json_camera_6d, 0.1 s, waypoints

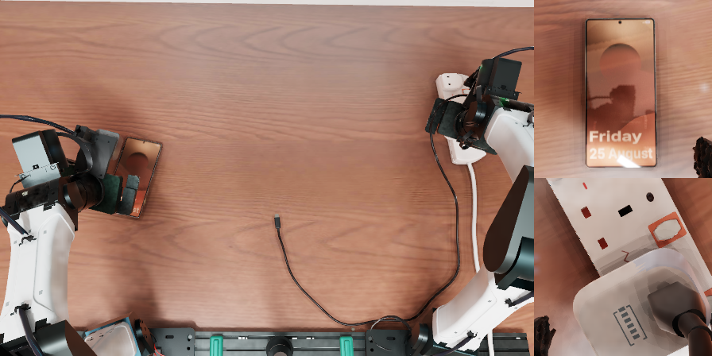R 389 -101 926, 14 -4 99, 93 34 -11, 95. L -287 3 826, 11 -16 98, 97 24 -7, 94. Camera 888, 1 -32 -95
{"right": {"position": [0.389, -0.101, 0.926], "rotation": [0.335, -0.938, -0.083, 0.932, 0.343, -0.114], "gripper": 0.095}, "left": {"position": [-0.287, 0.003, 0.826], "rotation": [0.226, -0.958, -0.179, 0.968, 0.241, -0.067], "gripper": 0.094}}

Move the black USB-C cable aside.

{"right": {"position": [0.389, -0.106, 0.929], "rotation": [0.335, -0.937, -0.096, 0.933, 0.344, -0.103], "gripper": 0.096}, "left": {"position": [-0.287, 0.004, 0.826], "rotation": [0.231, -0.955, -0.186, 0.967, 0.246, -0.066], "gripper": 0.095}}
